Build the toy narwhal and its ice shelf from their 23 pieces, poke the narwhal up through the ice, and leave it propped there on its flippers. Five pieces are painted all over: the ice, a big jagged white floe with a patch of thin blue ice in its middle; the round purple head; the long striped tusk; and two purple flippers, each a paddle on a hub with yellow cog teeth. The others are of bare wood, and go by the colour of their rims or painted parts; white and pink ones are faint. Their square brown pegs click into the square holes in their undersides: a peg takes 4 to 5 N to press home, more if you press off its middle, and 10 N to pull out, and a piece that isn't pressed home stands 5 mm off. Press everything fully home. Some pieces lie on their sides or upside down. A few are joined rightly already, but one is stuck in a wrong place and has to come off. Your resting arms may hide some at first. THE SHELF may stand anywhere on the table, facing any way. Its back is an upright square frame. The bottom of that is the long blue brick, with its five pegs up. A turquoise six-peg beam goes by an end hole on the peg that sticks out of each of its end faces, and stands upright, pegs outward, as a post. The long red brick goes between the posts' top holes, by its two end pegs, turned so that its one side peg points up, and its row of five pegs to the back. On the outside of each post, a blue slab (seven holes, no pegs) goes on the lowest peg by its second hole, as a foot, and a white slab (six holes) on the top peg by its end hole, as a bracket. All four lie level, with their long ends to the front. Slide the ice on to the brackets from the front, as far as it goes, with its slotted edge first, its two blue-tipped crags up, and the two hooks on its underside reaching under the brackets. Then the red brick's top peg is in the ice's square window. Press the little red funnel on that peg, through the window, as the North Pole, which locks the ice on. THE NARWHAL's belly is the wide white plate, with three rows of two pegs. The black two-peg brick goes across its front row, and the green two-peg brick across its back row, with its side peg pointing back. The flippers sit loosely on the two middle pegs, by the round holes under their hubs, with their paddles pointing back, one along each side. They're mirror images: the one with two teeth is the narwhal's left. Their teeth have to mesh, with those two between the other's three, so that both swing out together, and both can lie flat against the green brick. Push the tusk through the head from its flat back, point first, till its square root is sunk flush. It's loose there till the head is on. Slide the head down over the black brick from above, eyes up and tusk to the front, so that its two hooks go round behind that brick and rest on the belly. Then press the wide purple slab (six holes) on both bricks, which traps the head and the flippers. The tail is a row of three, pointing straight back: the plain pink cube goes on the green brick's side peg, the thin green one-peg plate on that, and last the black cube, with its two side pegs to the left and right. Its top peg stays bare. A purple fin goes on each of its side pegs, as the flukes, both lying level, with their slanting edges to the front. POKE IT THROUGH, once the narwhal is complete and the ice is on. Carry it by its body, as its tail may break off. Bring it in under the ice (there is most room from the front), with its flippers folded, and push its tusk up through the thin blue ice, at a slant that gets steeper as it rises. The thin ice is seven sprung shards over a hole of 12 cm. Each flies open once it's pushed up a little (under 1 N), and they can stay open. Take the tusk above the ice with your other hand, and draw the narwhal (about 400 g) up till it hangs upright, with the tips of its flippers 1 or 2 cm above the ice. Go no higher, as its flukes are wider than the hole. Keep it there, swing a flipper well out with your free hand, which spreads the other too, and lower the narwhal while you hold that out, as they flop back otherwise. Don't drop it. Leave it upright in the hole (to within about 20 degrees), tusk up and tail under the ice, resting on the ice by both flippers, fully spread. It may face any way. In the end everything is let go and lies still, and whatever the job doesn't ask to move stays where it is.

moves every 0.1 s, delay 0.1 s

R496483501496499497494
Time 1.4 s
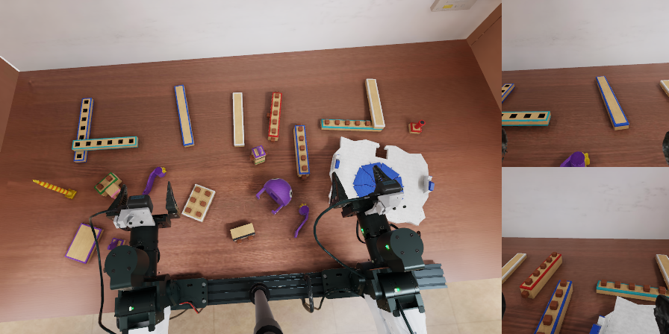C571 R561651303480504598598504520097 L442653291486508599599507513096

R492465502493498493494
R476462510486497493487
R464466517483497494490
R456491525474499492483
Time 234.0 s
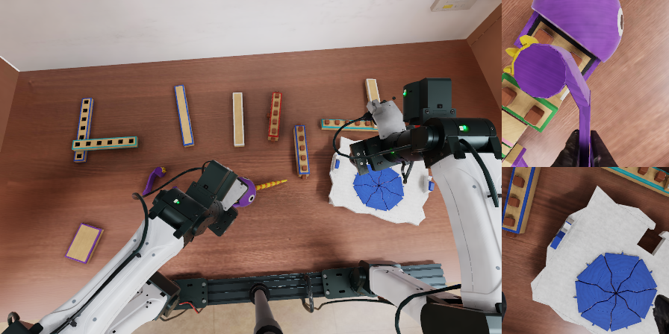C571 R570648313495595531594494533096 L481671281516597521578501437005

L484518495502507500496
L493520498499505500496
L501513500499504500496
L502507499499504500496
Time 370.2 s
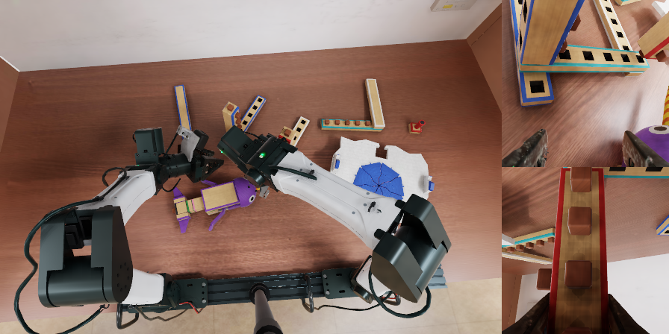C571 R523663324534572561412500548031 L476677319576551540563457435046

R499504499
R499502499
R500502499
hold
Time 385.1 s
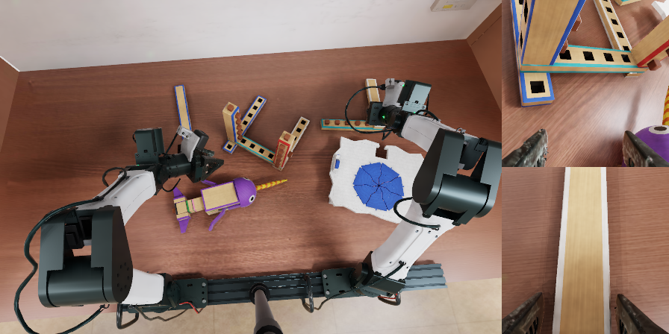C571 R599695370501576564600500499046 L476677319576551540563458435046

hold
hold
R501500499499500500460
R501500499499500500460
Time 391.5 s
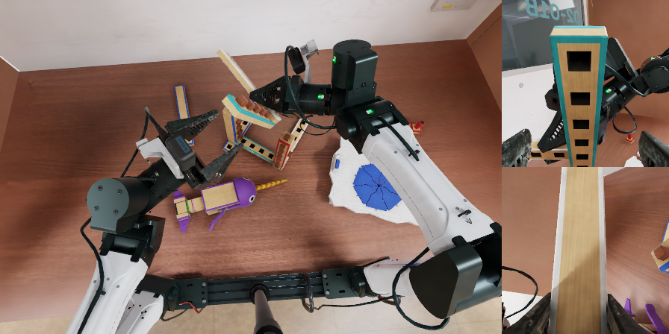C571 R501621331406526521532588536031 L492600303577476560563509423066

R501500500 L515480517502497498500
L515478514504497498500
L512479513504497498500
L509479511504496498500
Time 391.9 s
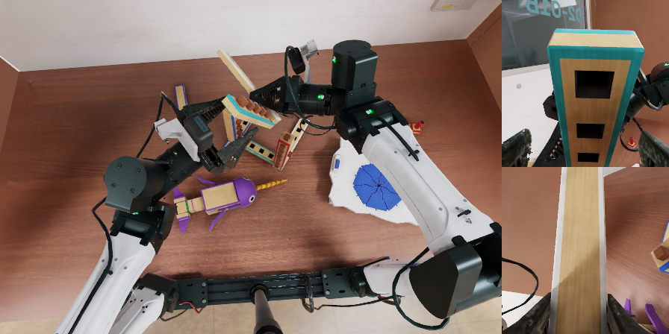C571 R501621331406526521532588536031 L498598308577477560563508423066

L505485506504497499500
L502489502503499499500
L500492500
L500495499502500500500
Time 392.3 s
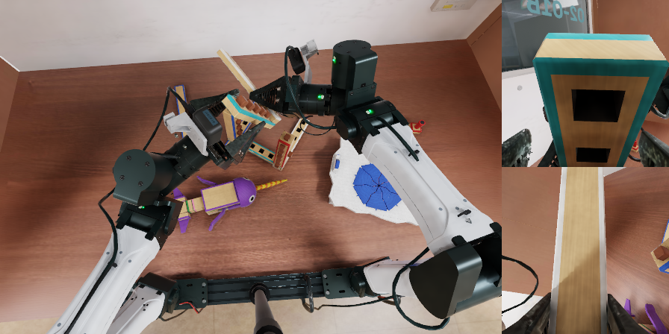C571 R501621331406526521532588536031 L500598310576477561564508423066

L501498498502501500500
L501499498
L502500497
L502502497501502500500
L502500497
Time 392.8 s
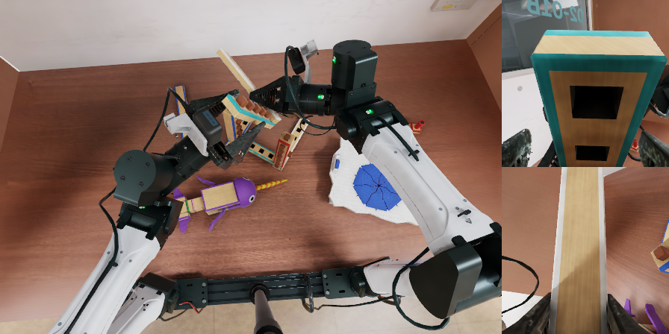C571 R501621331406526521533588535031 L500598310576477561564509423066

L502499498
L501499498
L501499498
L501499498
L501498498
L501498498
L501498498
L501498498
L501498498
L501499498
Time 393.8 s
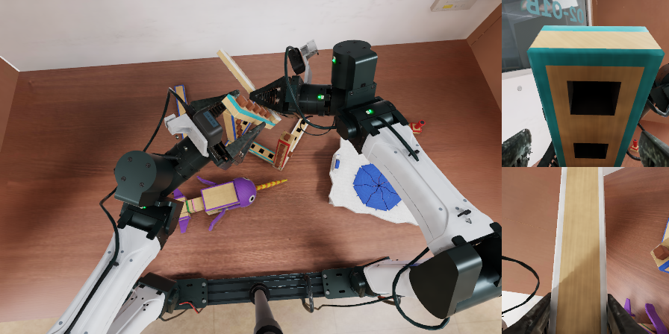C571 R501621331406527521533588535031 L500598309576477560564509423066

hold
L501500499500501500460
L501500499500500500460
L500500499500500500460
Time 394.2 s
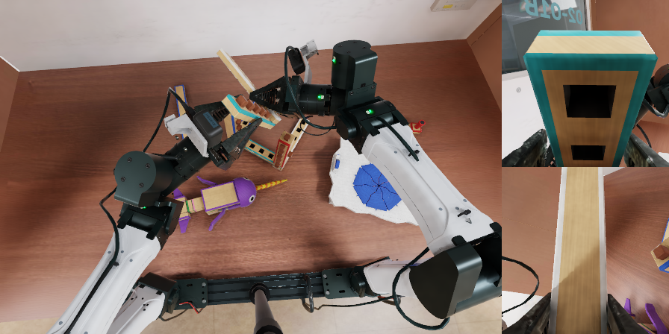C571 R501621331406527521533588535031 L500598309577476559563510423031

L500500500500500500469
L500500500500500500469
L500500500500500500470
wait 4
R499499500501500500516
R499499500501500500516
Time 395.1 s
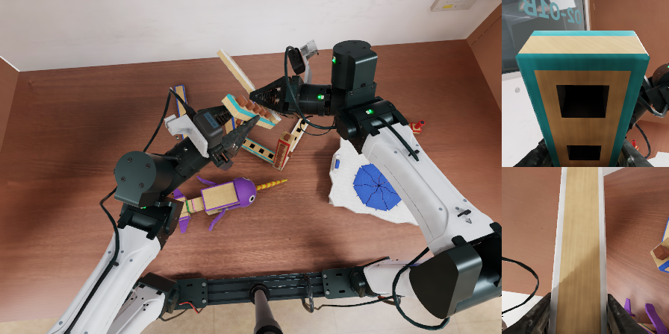C571 R501621331406527521533588535032 L500598309577476559563510423031

R500499500500500500514
hold
R500502503 L499498499
R500502503 L499498499
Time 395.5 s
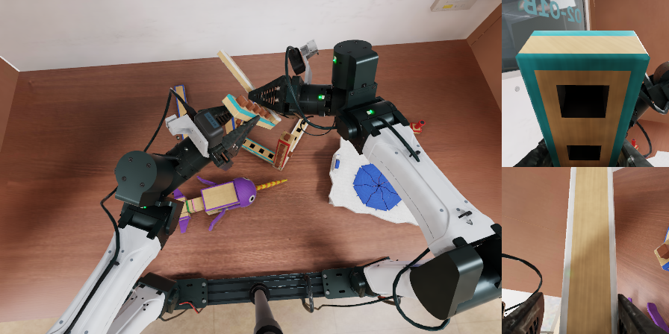C571 R501620330405526520532588536046 L500599309577477560563509423031

R525480495505500500500 L500498499
R550458487510500502500 L500498499
R540472494508500501500 L482480499497494495490
R515498502504500500500 L464462499493488490490
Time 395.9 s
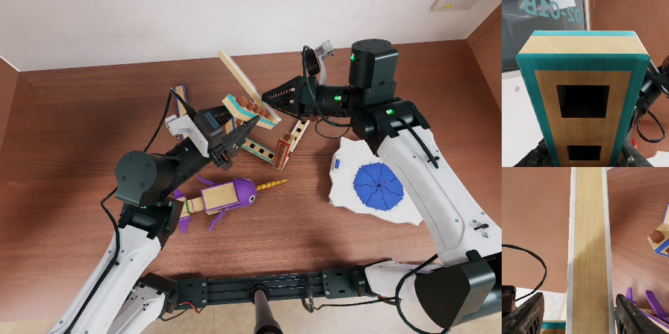C571 R513613328406525523532587537046 L500600309577479560563507422031

R497519505498499499500 L449476500485483486490
R496525508494500498500 L439493502480480484490
R496524507494500498500 L434513505472478482490
R497522507495500498500 L431528507467477481490
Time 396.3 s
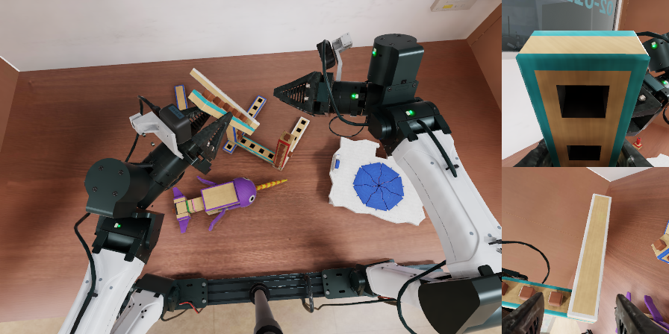C571 R513613327405524522531586540046 L483600309562488578576483437031

R497521506495501498500 L434518504469479480490
R497521506495501498500 L437503499474480480490
R497521506495501498500 L439509503473480480490
R497520506495501498500 L440514507472480480490
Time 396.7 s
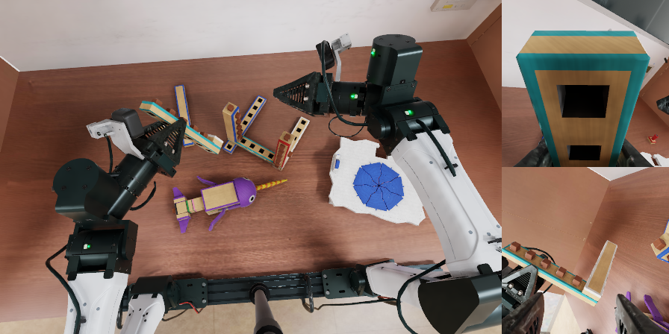C571 R513613327405524522531586540046 L460613311538515591582448474031

R497520506495501498500 L441522508471480481490
R498517507495501498500 L441525508471480481490
R499515506496501498500 L439527507472478483490
R499514506496501498500 L436526506473476486490
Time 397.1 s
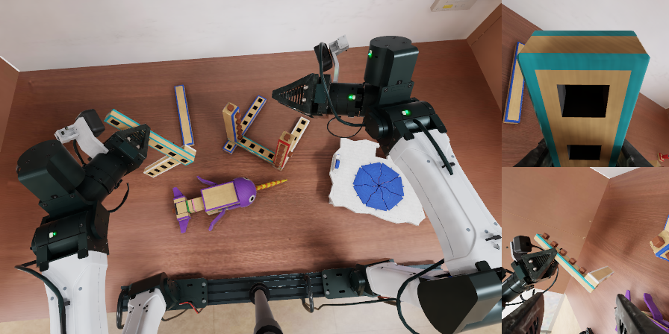C571 R512614327405524521531587538046 L440629313521547585569431521031

R499513506497501499500 L437526506473476487490
R499513506497501499500 L437530507472476488490
R499513506497501499500 L438535507471475488490
R499513505496501498500 L439538506471475489490
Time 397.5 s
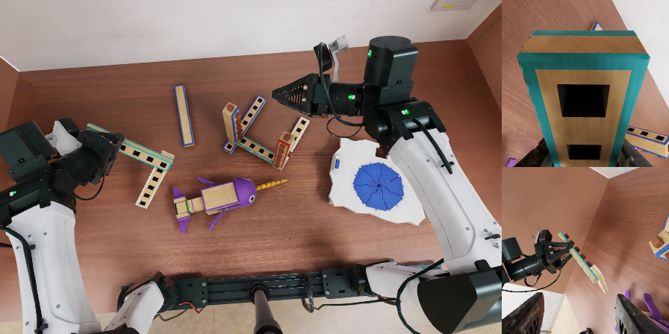C571 R512614327405524521531587539046 L421643314514574566547437562031

R499514505496501498500 L440542505470474489490
R499513505497501499500 L441545504469474489490
R499512506497501499500 L445549504469474489490
R499513505497501499500 L449553503469473489490
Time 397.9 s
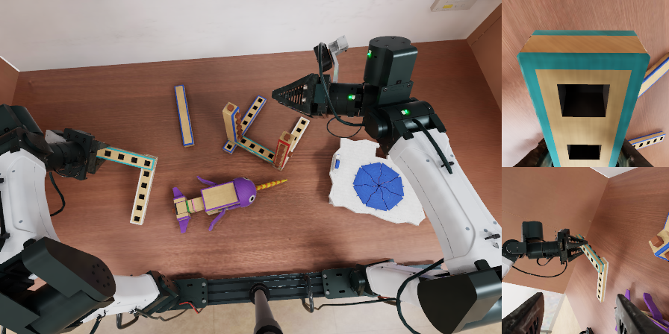C571 R512615327405524521531587539046 L404662316516592536520461590031

R499513505496501498500 L458552502470474491490
R499513505496501498500 L465550501472475492490
R499513505497501499500 L480542503478481495490
R499512506497501499500 L490535506482485497490
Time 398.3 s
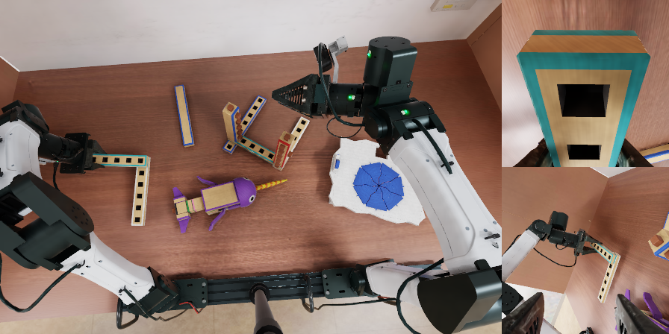C571 R512615327405525521531587538046 L395681317524597509497492600031

R499512506497501499500 L497529501488490498490
R499513505497501498500 L500528498492493499490
R499512505497501498500 L500522497496496500490
R499512505497501499500 L502520495496497500490
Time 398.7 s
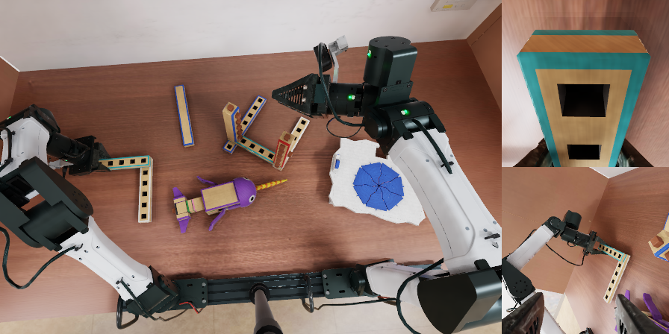C571 R512615327405524521531587539046 L394690317526597503489500599031

R499512505497501499500 L504514497498499498490
R499512505496501499500 L506508499499500497490
R499513505496501499500 L506505500500501497490
R499512505496501499500 L505504500500501497490
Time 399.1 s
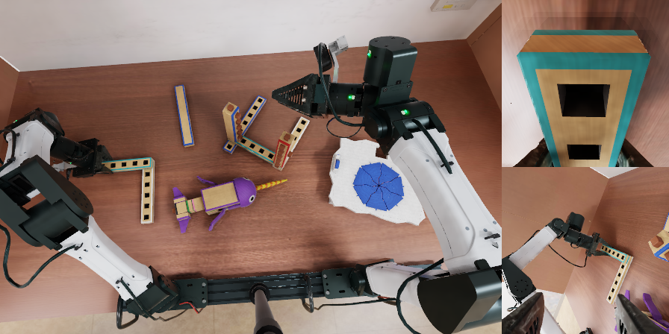C571 R512615327405524521531587539046 L394692317526596502489501599031

R499512505496501499500 L505504500500501497490
R499512505497501499500 L505504500500500497490
R499512505497501499500 L505504500500500497490
R499513505496501499500 L505504500
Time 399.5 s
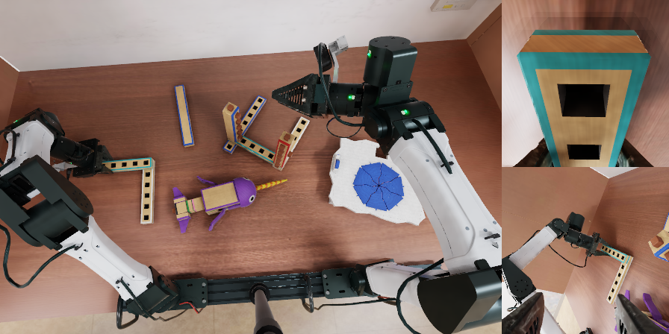C571 R512615327405524521531587539046 L394693317527596502490500600031

R499513505496501498500 L505504500
R499512505496501498500 L504504500
R499512505497501499500 L504504499
R499511506497501499500 L504504499
R499511506497501499500 L503503499
R499512505497501499500 L503503500
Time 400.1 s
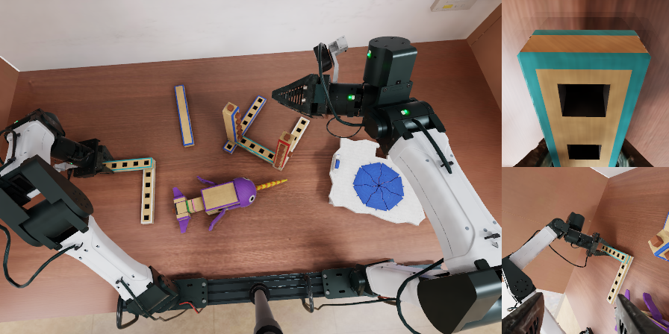C571 R512615327405525521531587538046 L395693317527596503490500600031

R499512505497501499500 L503503500
R499512505497501499500 L502503500
R499512505497501499500 L502503500
R499512505497501499500 L502503500
R499511505496501499500 L502503500
R499508504497501499500 L502503500
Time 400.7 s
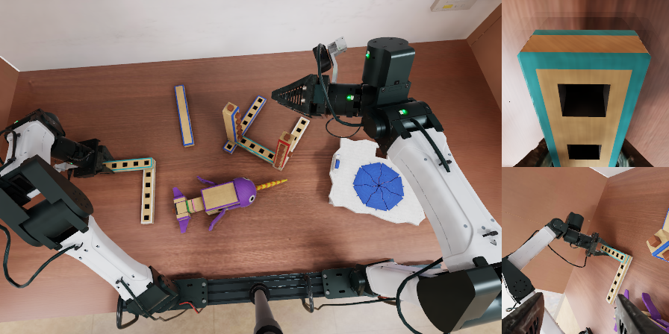C571 R512617328405525520531587537046 L395693317528596502490500600031

R500504502 L502502500
R500502501
R500502501
R500502501
R500502501
R500502501
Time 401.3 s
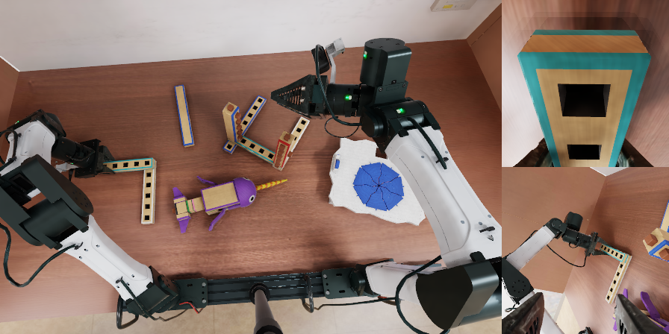C571 R512617328406526521532587537046 L395693317528596502490500600031

hold
L500501500500500500516
L500501500500500500516
L501501500499500500514
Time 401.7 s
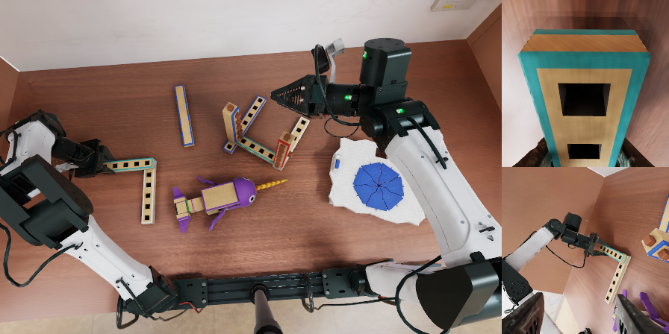C571 R512618329406526521532588536046 L395693317529596503490500599045

hold
hold
hold
L489472501502498503500
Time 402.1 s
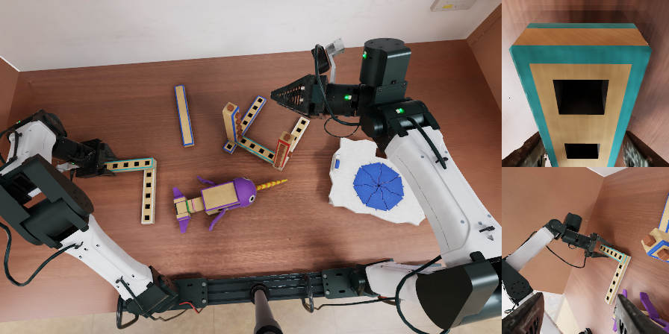C571 R512618329406526521532588536046 L396694317529596503490500600045

L480445502505497505500
L478434504507497506500
L479433505508498507500
L493457499505506508500
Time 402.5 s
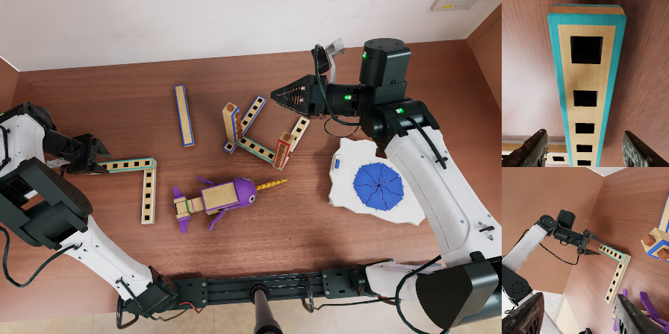C571 R512618329406526521532588536046 L394681317530595502488502599045

L504481497503515510500
L511492493503524510500
L516494490503531510500
L517490489505537511506
